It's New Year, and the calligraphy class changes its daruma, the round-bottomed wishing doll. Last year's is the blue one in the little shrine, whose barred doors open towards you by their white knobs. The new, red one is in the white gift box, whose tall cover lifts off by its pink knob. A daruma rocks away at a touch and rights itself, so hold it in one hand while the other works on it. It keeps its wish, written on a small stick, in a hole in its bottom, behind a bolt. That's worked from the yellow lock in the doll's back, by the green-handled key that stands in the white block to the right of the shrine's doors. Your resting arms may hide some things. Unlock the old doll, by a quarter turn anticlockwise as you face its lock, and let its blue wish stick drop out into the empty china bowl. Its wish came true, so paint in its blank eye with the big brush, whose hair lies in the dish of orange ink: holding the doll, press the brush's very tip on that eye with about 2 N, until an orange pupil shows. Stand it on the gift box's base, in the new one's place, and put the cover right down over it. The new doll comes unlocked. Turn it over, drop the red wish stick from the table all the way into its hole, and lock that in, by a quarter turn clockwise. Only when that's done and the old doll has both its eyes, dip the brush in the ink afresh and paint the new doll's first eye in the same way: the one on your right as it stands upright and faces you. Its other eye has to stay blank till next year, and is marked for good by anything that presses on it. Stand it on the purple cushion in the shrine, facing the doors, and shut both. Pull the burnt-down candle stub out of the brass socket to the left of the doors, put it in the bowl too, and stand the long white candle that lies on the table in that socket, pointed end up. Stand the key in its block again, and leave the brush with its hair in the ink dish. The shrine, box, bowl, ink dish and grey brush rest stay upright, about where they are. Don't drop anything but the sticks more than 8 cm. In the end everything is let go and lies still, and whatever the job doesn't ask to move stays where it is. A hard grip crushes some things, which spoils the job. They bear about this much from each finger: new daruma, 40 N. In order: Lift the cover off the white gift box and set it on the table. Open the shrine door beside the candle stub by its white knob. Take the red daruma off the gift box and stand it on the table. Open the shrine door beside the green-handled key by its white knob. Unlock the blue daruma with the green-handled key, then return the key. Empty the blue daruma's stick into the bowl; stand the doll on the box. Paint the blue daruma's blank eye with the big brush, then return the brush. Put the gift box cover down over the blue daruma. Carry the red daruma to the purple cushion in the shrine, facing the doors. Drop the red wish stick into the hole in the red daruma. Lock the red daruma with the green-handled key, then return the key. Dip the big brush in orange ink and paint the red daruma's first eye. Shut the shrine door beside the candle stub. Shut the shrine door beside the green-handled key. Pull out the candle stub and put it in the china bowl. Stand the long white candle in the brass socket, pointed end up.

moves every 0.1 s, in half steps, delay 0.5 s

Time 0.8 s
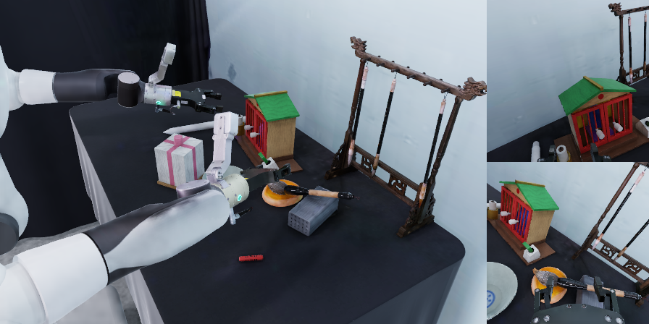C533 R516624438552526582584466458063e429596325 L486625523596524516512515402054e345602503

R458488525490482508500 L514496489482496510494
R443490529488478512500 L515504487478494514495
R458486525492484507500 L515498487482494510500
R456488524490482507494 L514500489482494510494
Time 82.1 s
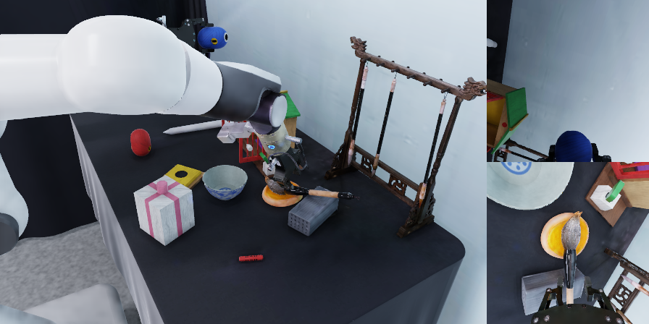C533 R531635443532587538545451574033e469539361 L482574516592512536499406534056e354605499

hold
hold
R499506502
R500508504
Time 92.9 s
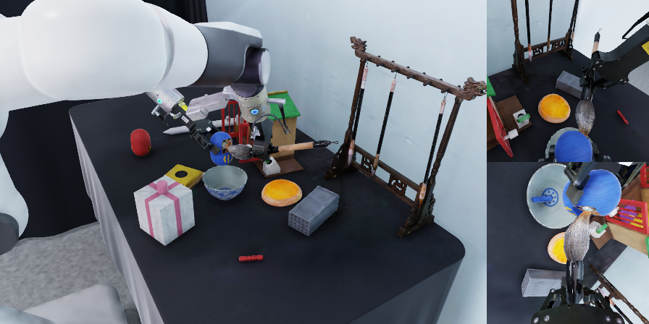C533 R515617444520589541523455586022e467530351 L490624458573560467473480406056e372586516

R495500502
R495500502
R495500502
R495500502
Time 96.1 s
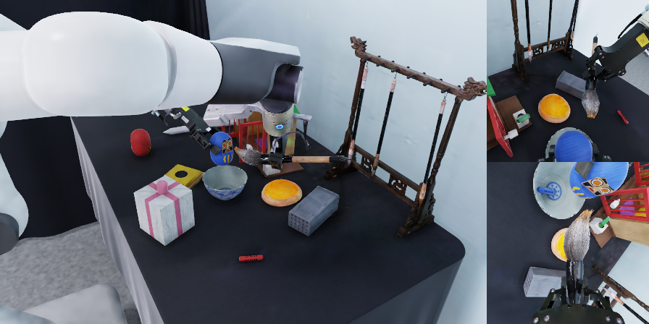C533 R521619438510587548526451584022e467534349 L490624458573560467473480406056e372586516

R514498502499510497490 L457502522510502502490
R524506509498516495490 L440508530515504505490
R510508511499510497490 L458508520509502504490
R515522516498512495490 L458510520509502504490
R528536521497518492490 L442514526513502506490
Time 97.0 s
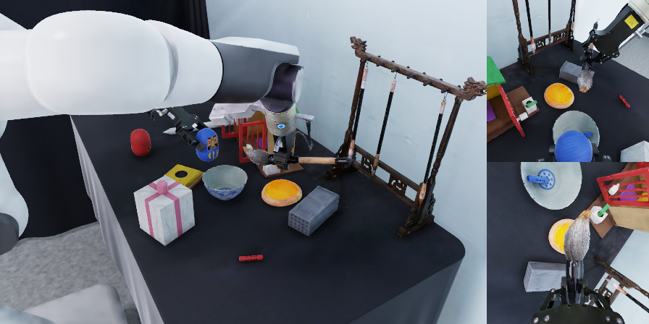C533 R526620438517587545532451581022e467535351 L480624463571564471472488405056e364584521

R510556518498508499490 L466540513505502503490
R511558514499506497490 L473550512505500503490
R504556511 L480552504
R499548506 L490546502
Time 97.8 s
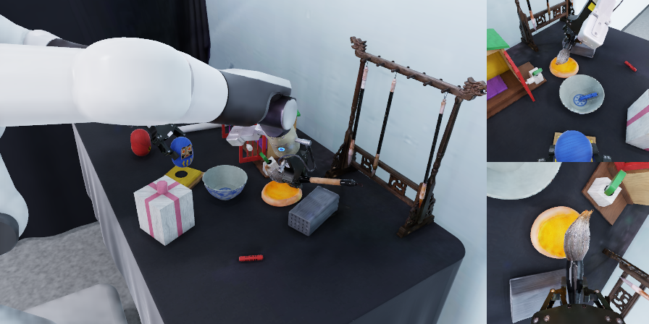C533 R536641446532587538544451575022e469547366 L463637471567571479469501405056e352580525

R498506504500500500514 L496506500499500502514
R497504501 L497504501500500500507
R499502502500500500511 L496502500500500500510
L493500501501500503505
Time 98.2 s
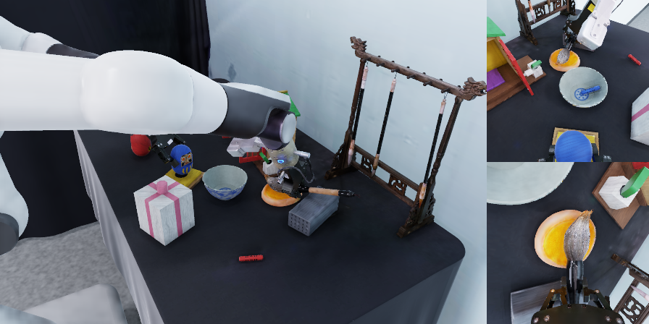C533 R536646446532587538544451575022e468550369 L463640471567571479469501405056e352581525

R496494498 L482490505
R493486497 L476476509
R486470487501502503500 L460466519
R480462477 L451462526501500498500
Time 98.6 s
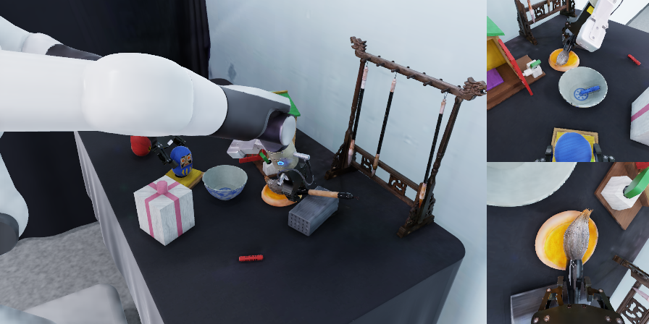C533 R536647446532587538544451575034e468551369 L463641471567571479469500405065e351581525

R470458475506506507500e502476439 L444468536499500497500
R459460474508508512500e498482433 L442476539
R465468480508508512500 L452486537501498498500
R462474482509508513500 L452492537500498496500
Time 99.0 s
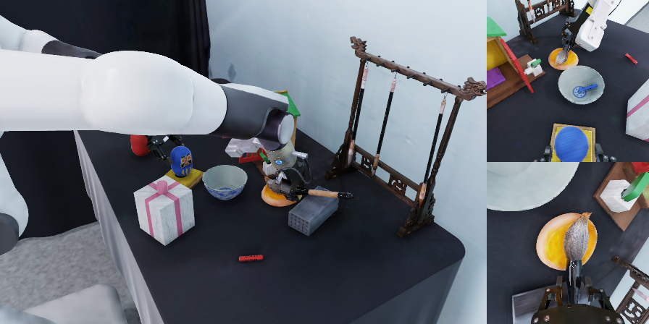C533 R534646446532587538544451575035e468550367 L459637472566572479469500405068e348578526

R454476481510512516500 L445496543
R452476476510512518500 L441500552501500498500
R449476477512512517505 L443502551500500496500
R449478477512514517505 L441508552
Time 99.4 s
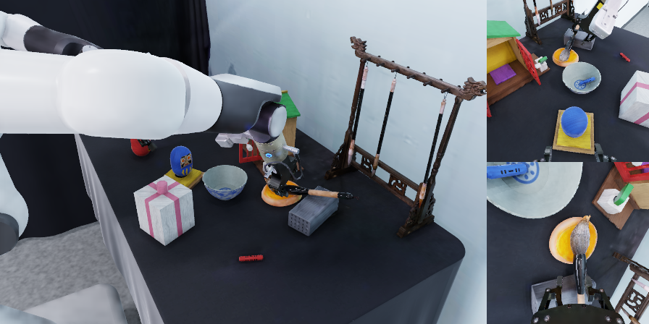C533 R527639441528588539551452571035e468545356 L448631478568570478469500405068e336568531

R448478478511514518500 L436510552501498498500
R470484488508506510500 L461506533
R469486486508506510500 L459512532500500500500
R454482481510512516500 L452508537497500497500
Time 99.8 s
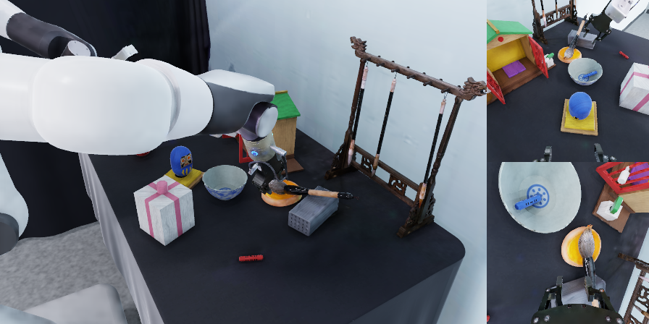C533 R516634437520587544563454562036e467543345 L437628488571566477469500405068e324555532

R449480477511514518500 L439516556
R445478477513514519500 L443516548501498498500
R441478475512516521500 L448514546
R451484477510512518500 L455514535500500500500
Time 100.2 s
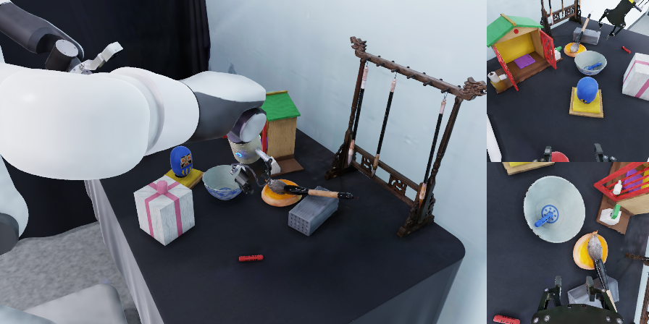C533 R507631434514586549572457555039e464543335 L429629495573564476469500405068e317543530

R450486479512512517505e468516450 L470510526
R440486477515516520505e460518444 L476508520
R447492476511512518500 L481506513
R447492476510512518500 L488506508
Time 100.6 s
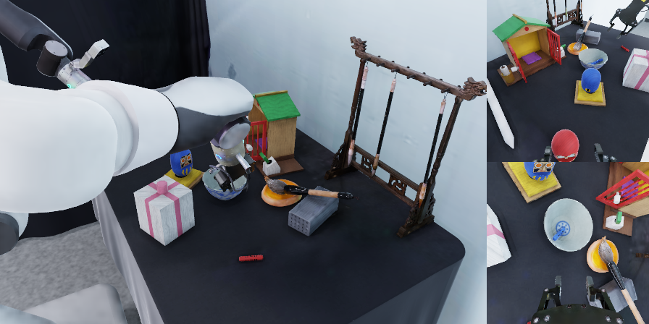C533 R495627429507583555583465543039e459543325 L418631504575562476470500405068e314534529

R438486476512514521500 L495504502
R447490476511512518500
R451490477511514518500
R446490478511514520500
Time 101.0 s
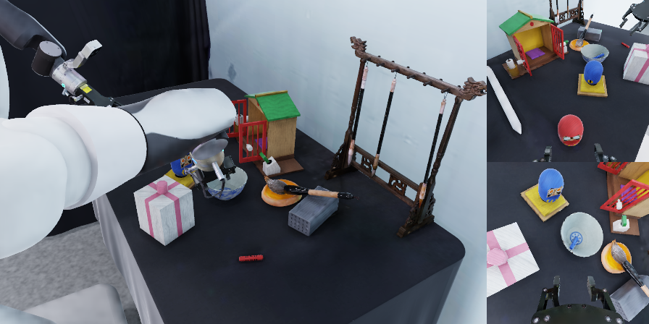C533 R485624425502579561590471533043e453545317 L414632508575562476470500405068e314531528

R449492477510512518500
R471496487505506509500
R476498489503506508500
R474496490505506509500
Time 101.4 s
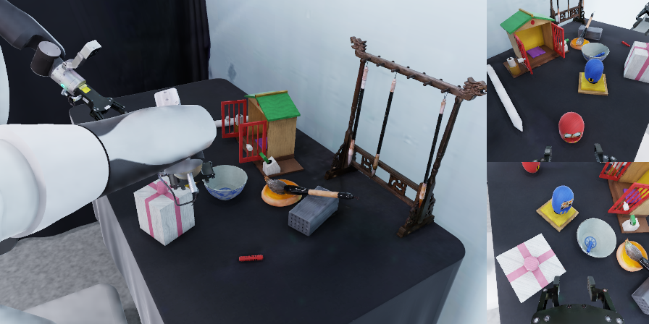C533 R474622421498573568596482523043e445545309 L414632508575562476470500405068e314531528

R473498487505506509500
R478496490506506507500
R484498492504504506500
R487500494
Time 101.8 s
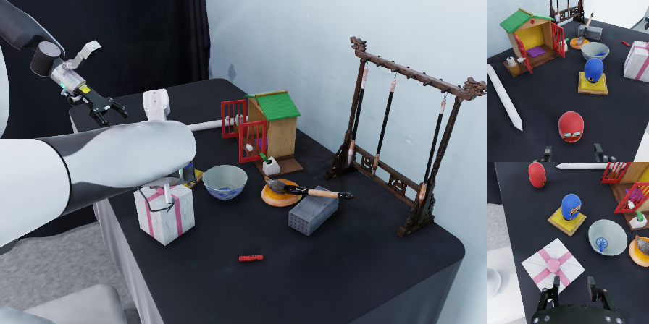C533 R466620418496569572598491515043e438545303 L413632508575562476470500405068e314531528

R486498496502502505500
R485496495504504506500
R485498493504504506500
R489500495
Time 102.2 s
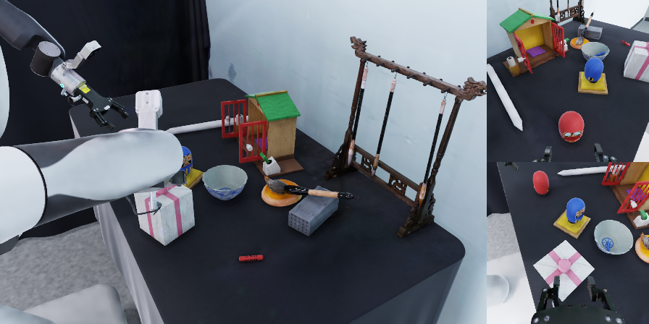C533 R462619416495566575599495511043e434545300 L413632508575562476470500405068e314530528

R495500497
hold
hold
hold
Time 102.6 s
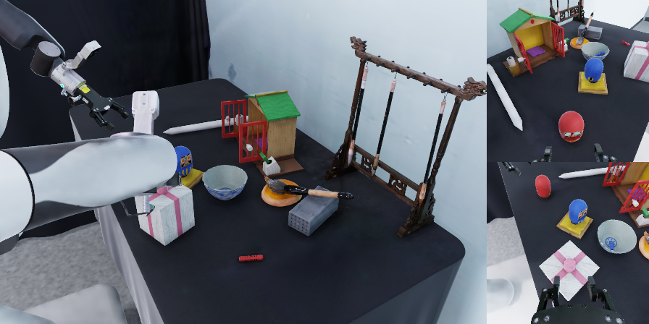C533 R459619415494565576600499509043e432544299 L413632508575562476470500405068e314530528

R497506505 L508506497
R497510512 L518514495498500499500
R494518522 L532524488
R496524527 L542530486
R496516518 L529518489
R497514516 L528512491
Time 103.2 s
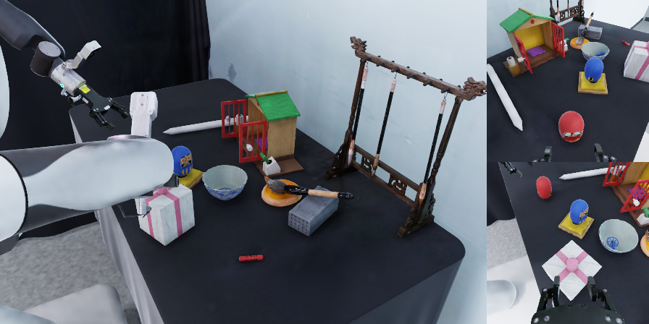C533 R458619415494564576600500508043e432544299 L413633509574562477470500405068e314532528

R501518518 L529516494501498498500
R497518521 L531516490
R498514514 L523512493
R499510513 L520508494
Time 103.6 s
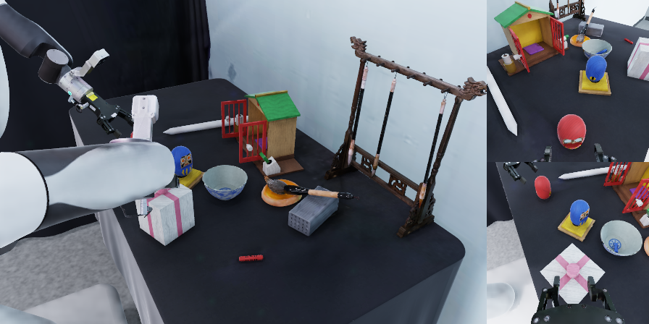C533 R458622419494564576600500508043e436545301 L418638507574562476470499405068e316539530

R499510511 L518506495
R499510511 L517506497
R500508509 L517506497
R499506506 L514502498
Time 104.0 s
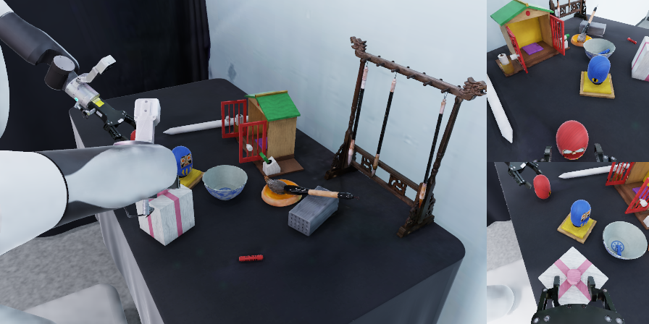C533 R457625423494564576600500508043e440546304 L423642505575562476470499405068e318546531

R499506506 L512502497
R500508509 L513504500
R499506506500498500470 L512502499501500498478
R499502502500498500470 L507498499501500498478
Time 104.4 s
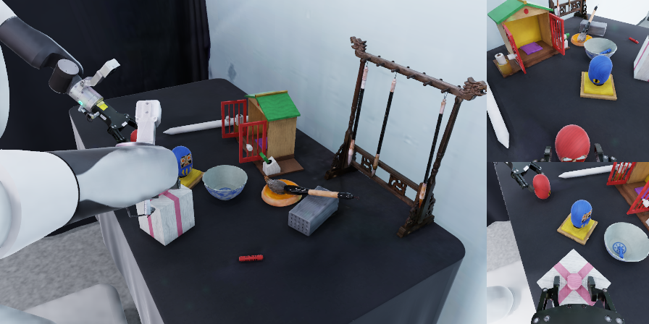C533 R457627425494564576600500508043e442547306 L426644504575562476470500404068e319549531

R500500500500500500481 L504496500500500500485
R500500500500500500493 L504496500500500500491
R500502500500500500493 L504496500500500500491
R500502500500500500493 L504496500498500499490
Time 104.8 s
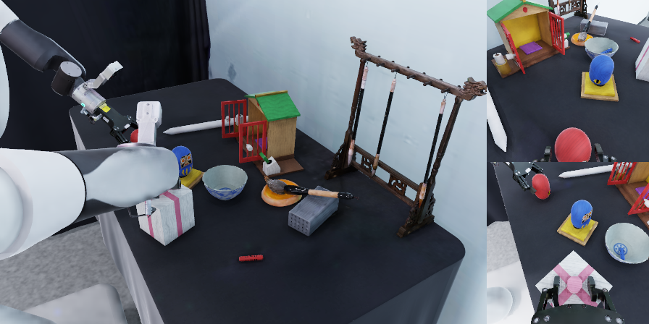C533 R457628426494564576600500508034e443547307 L427645504575562477470500405062e320551531

L504496500
L504498500
L503498499
hold
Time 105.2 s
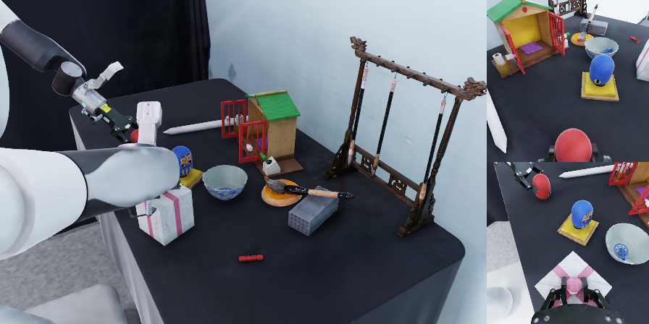C533 R457628426493564576600500509022e444548307 L427645504575562477470500405056e320551531

hold
hold
R500492500 L500490500
R500486500 L500480500
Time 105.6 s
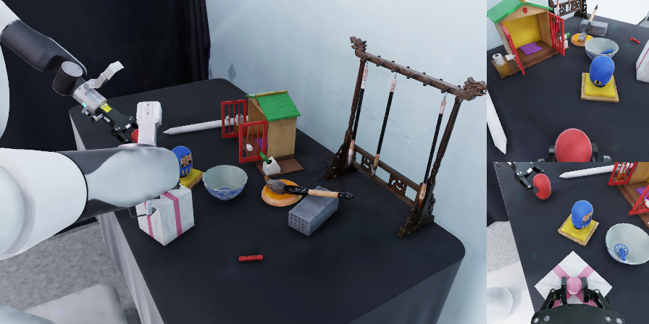C533 R457628426493564577600500509022e443547307 L428645504575562476470499405056e320551531

R502462501 L500462500503500499490
R503440503 L500450500505500498490
R505414504 L502446501511502494490
R505398504 L503448499518504490490
R507402514 L503462497521506488490
R507414523504496495490 L505474498524506487490
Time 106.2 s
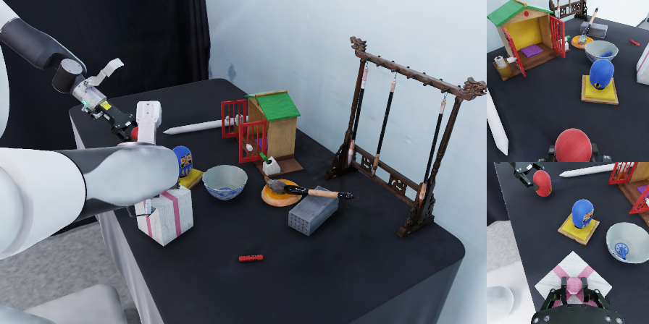C533 R457627425493565576600501509022e443547307 L428642504575562476470499404056e319549531

R503434521502496496490 L502486496519504491490
R504450539502494496490 L499490493519504491490
R500456557503490499490 L503488495526506488490
R502466549503492499490 L501492494518504490490
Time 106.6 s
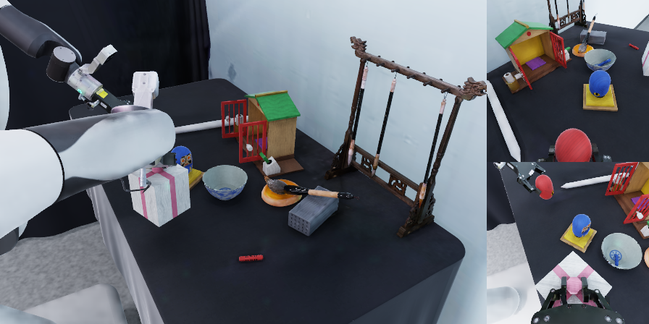C533 R457609426493565576600501508022e439545304 L429630504579559482469513406056e317543530

R504480554502492496490 L499494493514504493490
R505490566501490498490 L501492494519504491490
R500490577501486498490 L503490495520504489490
R500492548501492498490e534512542 L499498493511504494490
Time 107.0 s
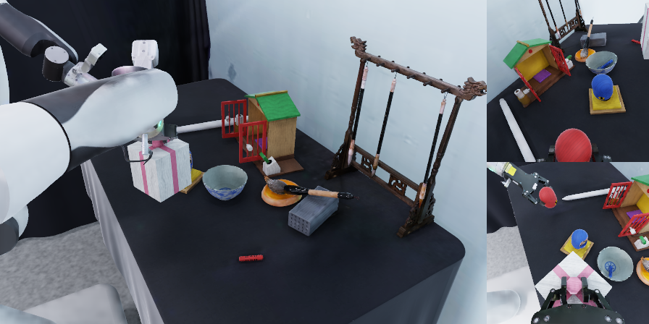C533 R457600432491565576599501511022e442543306 L430627504583555488468530410056e317542530

R500492548503492499490e529514542 L499498493511504494490
R502496563502490501490 L503492495518504490490
R498494576502488501490 L501490494520504489490
R497492549501492498490 L499496493511502494490
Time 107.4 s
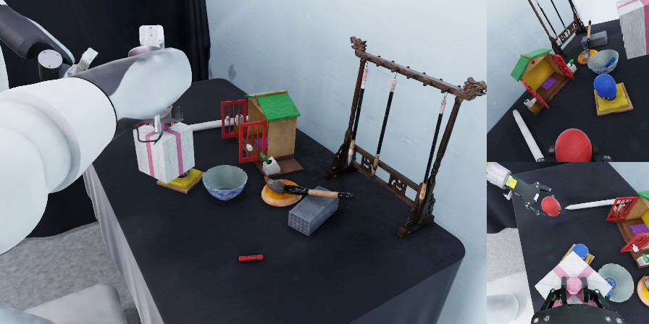C533 R458598444486565575598501518022e452543316 L431624504587549494468545417056e317542530

R497498549501492498490 L501496494514504493490
R502504563502490501490 L504490495523506489490
R497502558502490501490 L503492495519504491490
R499520546500492500490 L503490495522504490490
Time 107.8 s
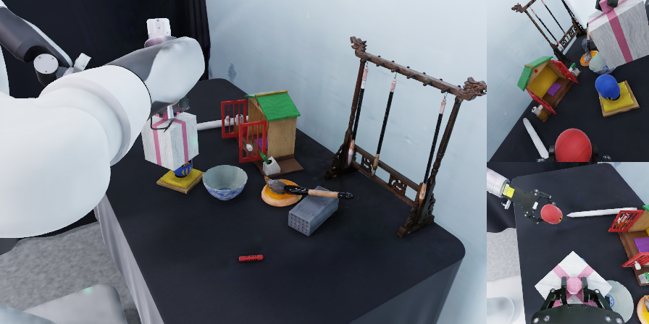C533 R459597457481564574597500524022e460544329 L432622504590543498470559425056e317543530

R500536544500492500490 L505484494529506485490
R496558527 L503486493530506483490
R495566511e500542515 L504488495529506485490
R497546501e498532504 L502494496518504490490
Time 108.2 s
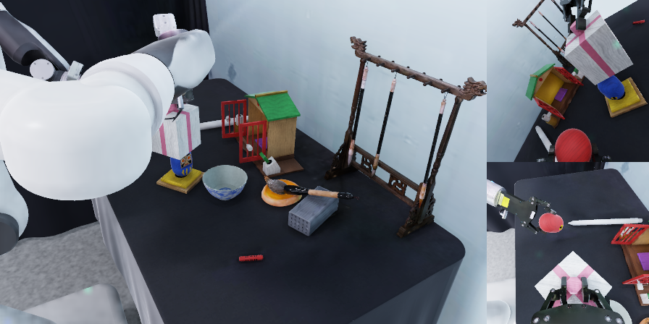C533 R459598466477564573596500529022e465545339 L433620504593538500472569434056e317545530

R495542502 L502492496520504489490
R500552504 L503486497529506485490
R498558499 L506486496532506484490
R497546501 L506486496532506484490
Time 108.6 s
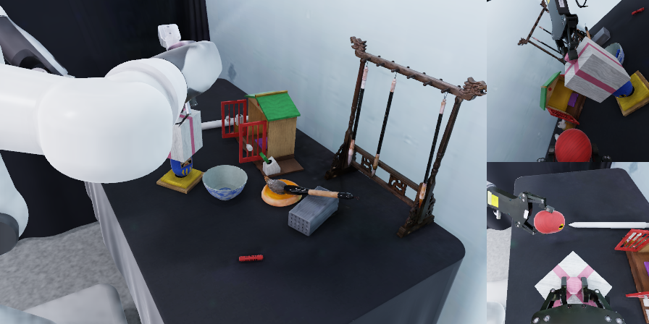C533 R459607473475564572594499533022e467548348 L435616503596526503478585451056e318548531

R499530502 L504484495532506484490
R499522502 L506484496532506484490
R499514502 L506484496532506484490
R499510502 L506484496533506482490
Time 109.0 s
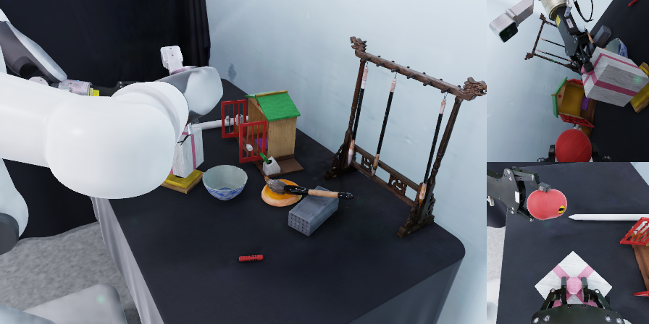C533 R459618473475564572594500533022e467554349 L436612503599515503486594470056e319551530

R501504503503500499505 L508482497533506482490
R501500503 L508482497533506482490
R500500500500500500514 L508480497533506482490
R500500500500500500510 L508480497533506482490
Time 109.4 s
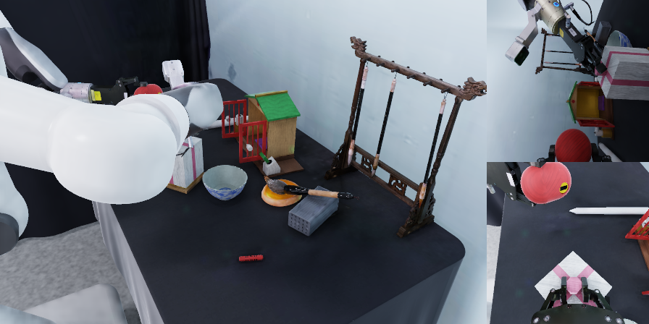C533 R458625473474564572594500533022e466557350 L438608502600501499499600497056e320555530

R500498500500500500519 L508480497533506482490
R500496500500500500513 L507480499533506482490
R503488495500500500508 L507478499533506482490
R505478489 L508478497535506481490
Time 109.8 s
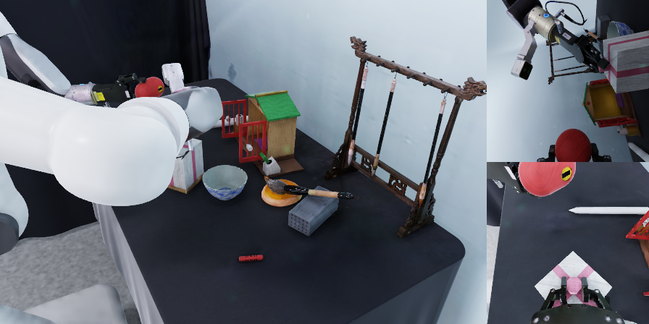C533 R458626473475564573594500533023e466558350 L439604501599490494511598518056e321558530

R512472479500506500500 L508478497535508481490
R516470470499510502500 L509478500533508482490
R521478459497518501500 L509478500533506480490
R527486455497524501500 L508478497533506480490
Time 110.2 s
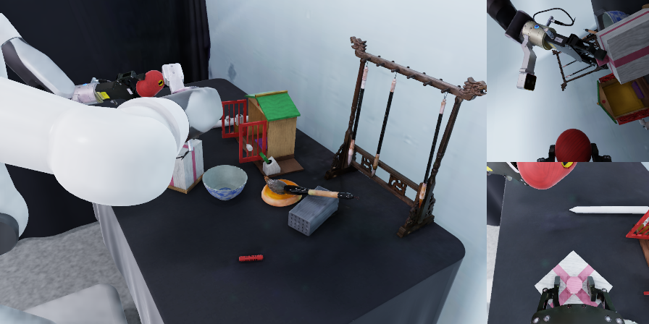C533 R458626473474564572594500533042e466557350 L440600500597480485525588540056e323560530

R525502450496530505495 L508478497533506482490
R529516447493534506495 L510476498533506480490
R526522444491536505495e473518448 L510476498533506480490
R525520445493536506500e472518450 L509476500533506480490
